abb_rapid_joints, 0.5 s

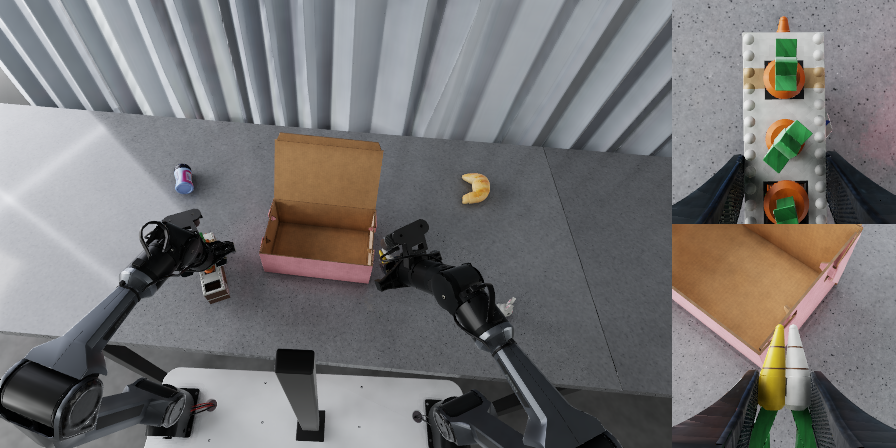R joints 24 65 -51 6 42 -11, 271 -157 141, 55 34 -76, 52 -86 -1, 29. L joints -16 78 -56 13 57 -45, 285 251 90, 34 10 -94, 37 -93 4, 46. Camera -100 -31 834, 56 -1 -83, 3 -100 3
T_ROB_R: MoveAbsJ [24.2,65.5,-50.7,6.0,42.4,-11.0], vmax, fine, tool0;
T_ROB_R: g_MoveTo 29.0;
T_ROB_L: MoveAbsJ [-16.1,78.4,-56.0,12.7,56.6,-45.1], vmax, fine, tool0;
T_ROB_L: g_MoveTo 46.0;

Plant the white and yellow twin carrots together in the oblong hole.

T_ROB_R: MoveAbsJ [23.9,65.2,-50.9,5.9,41.0,-11.5], vmax, fine, tool0;
T_ROB_R: g_MoveTo 22.7;
T_ROB_L: MoveAbsJ [-20.7,87.1,-60.0,21.9,59.3,-70.8], vmax, fine, tool0;
T_ROB_L: g_MoveTo 0.0;
